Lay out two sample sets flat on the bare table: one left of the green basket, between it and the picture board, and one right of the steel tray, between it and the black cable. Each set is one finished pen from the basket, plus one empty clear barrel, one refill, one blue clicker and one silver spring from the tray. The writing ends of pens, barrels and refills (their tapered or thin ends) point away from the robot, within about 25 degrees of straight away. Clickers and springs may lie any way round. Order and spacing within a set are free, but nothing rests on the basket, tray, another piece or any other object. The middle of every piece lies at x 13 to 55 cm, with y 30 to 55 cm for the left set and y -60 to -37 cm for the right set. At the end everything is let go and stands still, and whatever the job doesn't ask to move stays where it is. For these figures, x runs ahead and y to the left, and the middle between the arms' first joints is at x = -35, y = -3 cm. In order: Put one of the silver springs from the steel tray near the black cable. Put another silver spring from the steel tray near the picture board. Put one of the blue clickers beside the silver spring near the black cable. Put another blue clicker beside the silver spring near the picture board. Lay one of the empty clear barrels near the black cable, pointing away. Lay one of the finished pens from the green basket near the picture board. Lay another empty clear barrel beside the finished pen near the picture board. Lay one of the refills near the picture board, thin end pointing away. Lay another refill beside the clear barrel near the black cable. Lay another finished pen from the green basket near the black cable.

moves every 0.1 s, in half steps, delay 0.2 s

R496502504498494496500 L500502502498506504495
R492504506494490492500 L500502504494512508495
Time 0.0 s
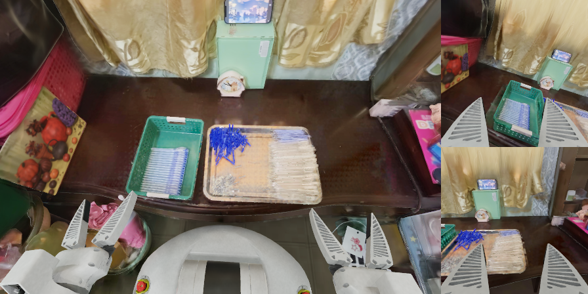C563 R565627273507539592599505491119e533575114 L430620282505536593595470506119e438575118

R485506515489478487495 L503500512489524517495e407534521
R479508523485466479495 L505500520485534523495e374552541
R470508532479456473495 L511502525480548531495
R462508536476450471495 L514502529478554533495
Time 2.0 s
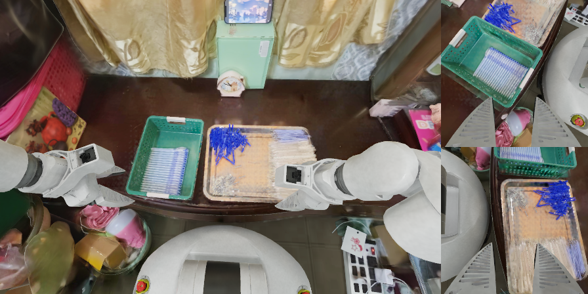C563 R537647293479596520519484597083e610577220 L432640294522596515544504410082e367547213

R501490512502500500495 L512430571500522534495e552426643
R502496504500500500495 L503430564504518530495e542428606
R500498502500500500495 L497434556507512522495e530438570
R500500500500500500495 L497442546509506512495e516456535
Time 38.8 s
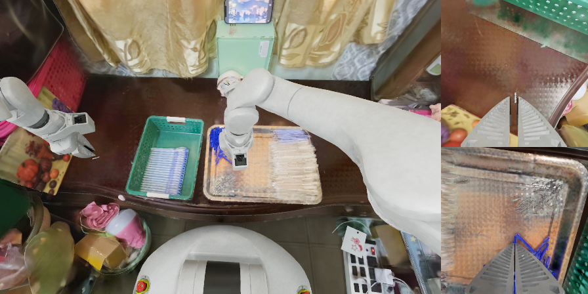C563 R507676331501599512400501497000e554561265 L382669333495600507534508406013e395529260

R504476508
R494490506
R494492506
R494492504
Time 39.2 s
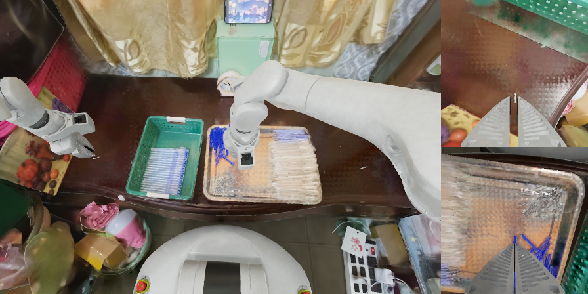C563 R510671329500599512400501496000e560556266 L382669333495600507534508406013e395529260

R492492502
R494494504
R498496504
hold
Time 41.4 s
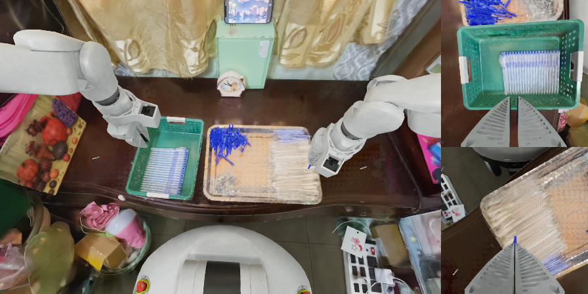C563 R573661318503599512419496558000e606544240 L440649331496600504485504401013e413511264

R639528474500540502500 L636506491494534500500
R635538473500540502500 L634508491496534500500
R632548467498538502500 L636508489496534500500
R616552468498532502500 L628522489496532500500
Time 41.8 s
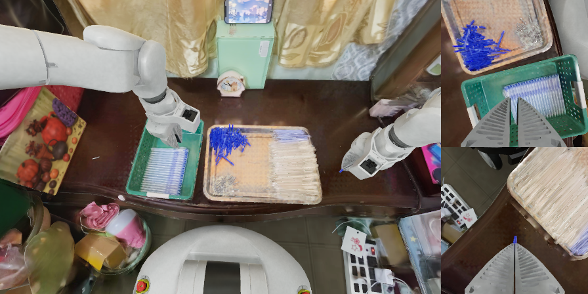C563 R596663315505599512435494576000e613546230 L463649329497600502466501406013e426513268

R600552468498528502500 L624536491496530500500
R565546474498518500500 L608560488496526500500
R541542478496510500500 L599578487496524500500
R515530485 L575578486496518500500
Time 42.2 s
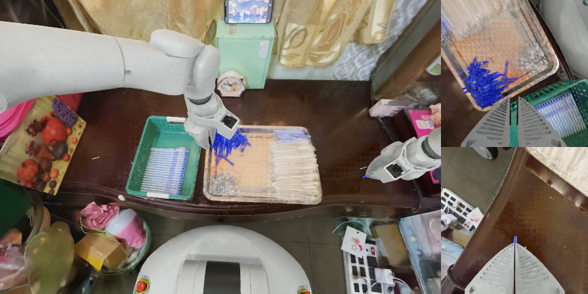C563 R619671312505599511455492589000e615550226 L487652328497600501447500415013e443519271

R505522490 L561570485496514500500
R498512496 L535550488496508500500
R498508494 L521532487
R498506494500500500518 L510514491
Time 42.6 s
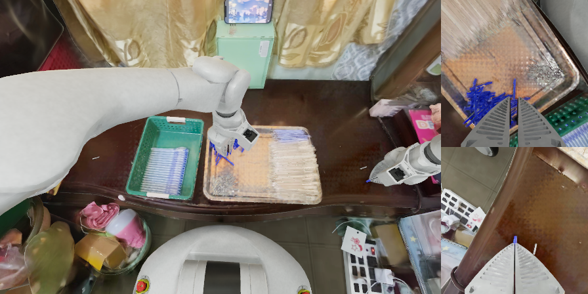C563 R625676310506599510459494591000e614553227 L501665328496600501437498422013e457533271

R498506494500500500518 L508506494
R502504498500500500512 L506502498
R504502498 L506502498
R502504496 L506502496
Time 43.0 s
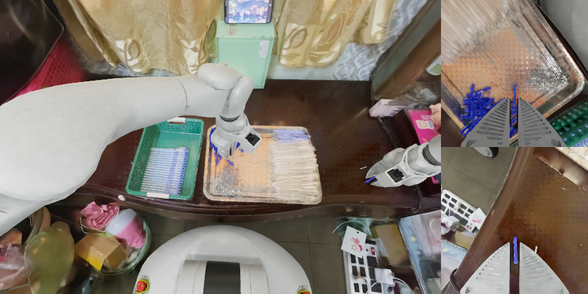C563 R624676309506599510459493591017e614553227 L503669327496600500437497423013e460537270

R500504496 L506502496
R500504496 L504500496
R502488496
R502472498
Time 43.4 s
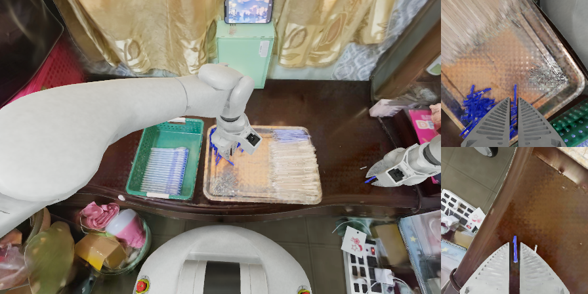C563 R624677309505599510459493591018e614553227 L503669327496600499436497423013e460538270

R502460502
R502458504
R502472502
R502486502
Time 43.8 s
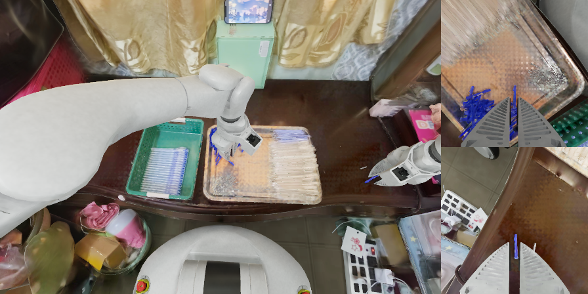C563 R624672309505599509459494591018e615552225 L504669326496600499436497423013e460538270

R502496500
hold
hold
hold
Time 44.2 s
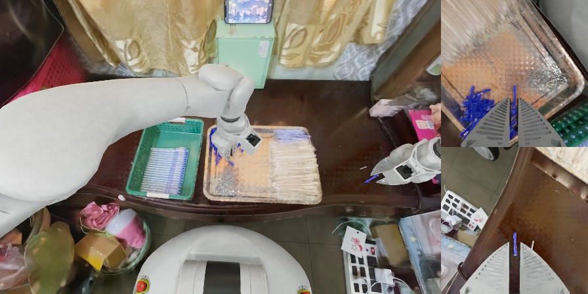C563 R624670309505599510459493591018e616550224 L504669326496600499436497423013e460538270

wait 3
L500508500
L500518498
L500526496
L498526494
L498524494
L498518496
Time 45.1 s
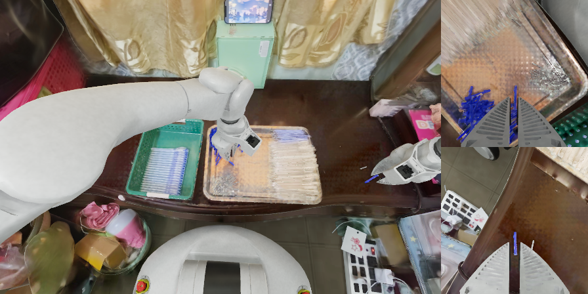C563 R625669309505599510459494591018e616550224 L504672326497600500436498423013e460539270

L500514496
L500514496
L500516496
L498512498
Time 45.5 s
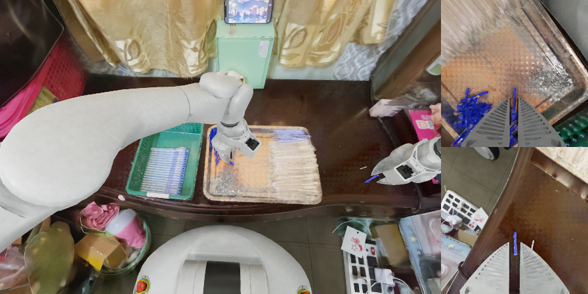C563 R625669309505599510459494591018e616550224 L504674326497600499436497423013e461541270

L498510498
L498510498
L500510498
L500508498
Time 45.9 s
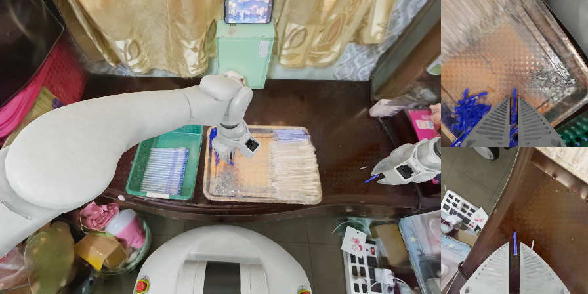C563 R625669309505599510459494591018e616550224 L503676326497600499436497423013e461543270

L498506496
L498504496
L498504498
hold
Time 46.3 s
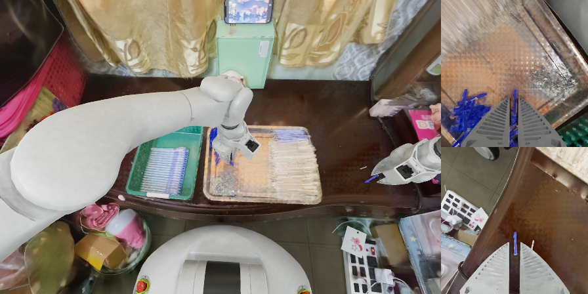C563 R625669309505599510459494591018e616550224 L504677326497600499436497423013e462544269

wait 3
L500502498
L500502498502502500500
hold
hold
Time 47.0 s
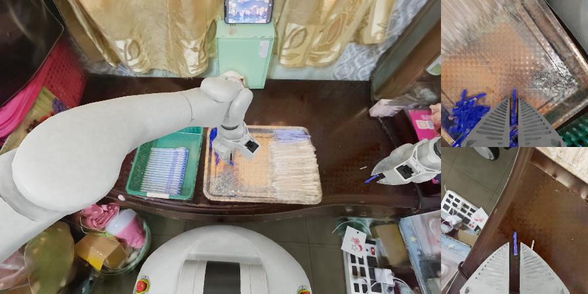C563 R625669309505599510459494591018e616550224 L503677326496600500436497423013e462544269

hold
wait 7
L500502498498498498495
L500502498498498498495
L500500500500500500500
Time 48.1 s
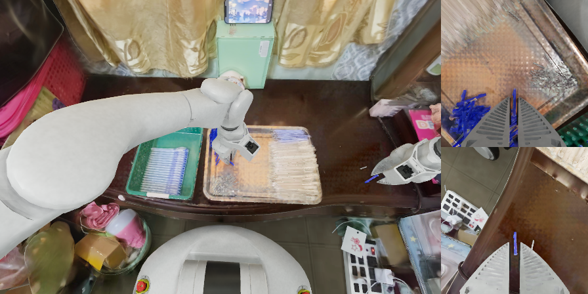C563 R625669309505599510459494591018e616550224 L503677326496600500435498424013e461543270

L500500500500500500505
L502500498500500500505
hold
hold
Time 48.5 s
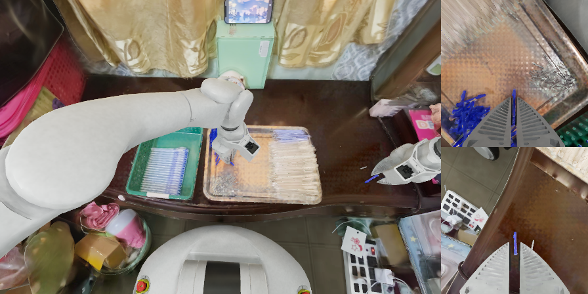C563 R625669309505599510459494591018e616550224 L503677325496600500435498424008e461543270

L500496504500498500495
L500496506500496500495
L500492504500498498495
L502488500
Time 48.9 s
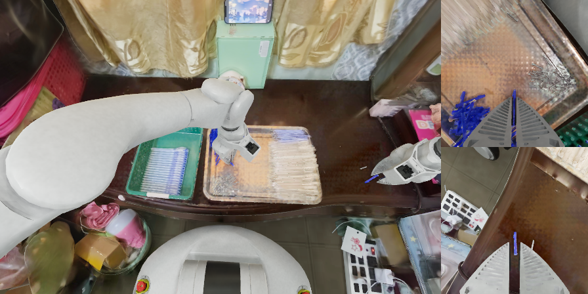C563 R625669309505599510459494591018e616550224 L503677326496600500435498424003e461543270

L501468488
L501450474
L497460486500498500508
L498480502
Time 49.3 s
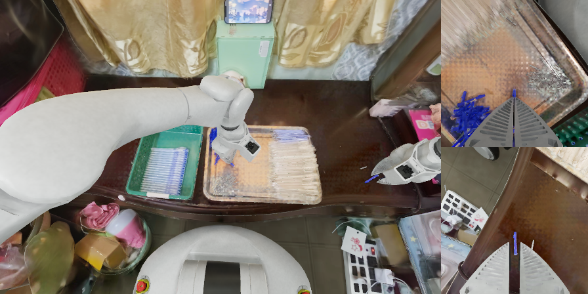C563 R625669309505599510459494591018e616550224 L503673323497600500435497424000e459539270

L500496502
hold
hold
hold
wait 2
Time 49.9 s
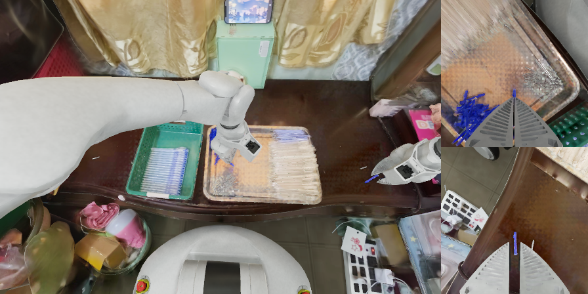C563 R625669309506599510459494591018e616550224 L503670322496600500435497424000e457534271

hold
R492494502500502500500 L494486500
R482488503 L490474501
R453480511498510502500 L472450502
R429476514498516502500 L456432500502498500500
R399472524498518502500 L426424502
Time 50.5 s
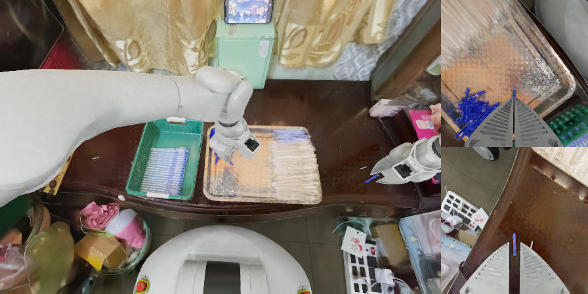C563 R622668309506599509460495592018e616549225 L502666322497600499435497424000e454531271

R381472527498522504500 L406424505504496502500
R371474529496522504500 L390444504504494502500
R371480525496522504500 L384462504504496500500
R369488523496524504500 L374480503504496500500
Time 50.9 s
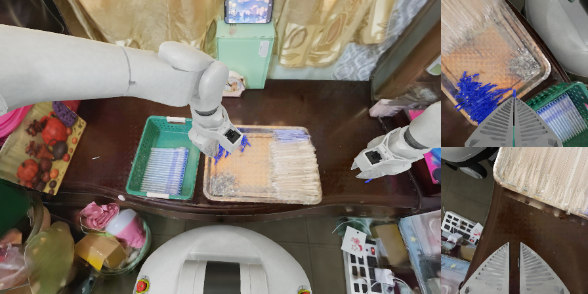C563 R603663312505600506474496597018e614547229 L487653321496600500437498422000e441517270

R371496517494524504500 L372490501504496500500
R377504515492522502500 L372496499
R381512513494520502500 L374496499504498500500
R406520509494516502500 L374496499504496500500
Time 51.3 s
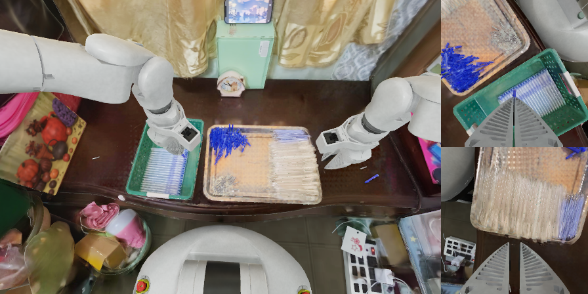C563 R578660318503600503492498600018e606546240 L461650322495600502440499420000e424510266

R430522506496512502500 L376494497504496498500
R460522502498506502500 L376498499504496498500
R480520497 L378500499
R490512497e492498506 L380512499504496500500
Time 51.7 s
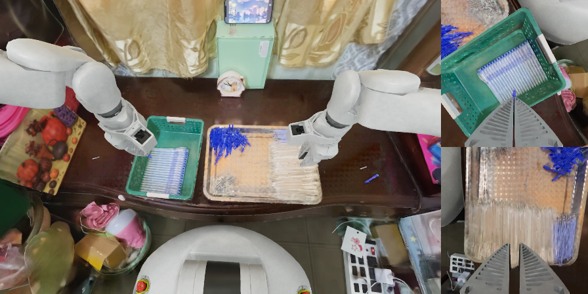C563 R562662320502600500502500600018e598548250 L434650321494600505442500419000e409508261

R492504498e494494506 L380524501
R494498504 L386542498504496500500
R494498504 L388558496e447556485
R494500502 L389570490500498500500e451568489
